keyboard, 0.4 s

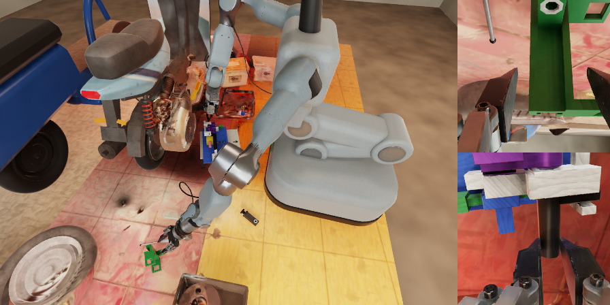R -124 946 1083, -18 98 7, -98 -17 -9, 15. L -299 1028 332, -68 70 -21, 31 1 -95, 51. Camera 1126, 0 76 65, 100 0 0

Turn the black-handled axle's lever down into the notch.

R> z19
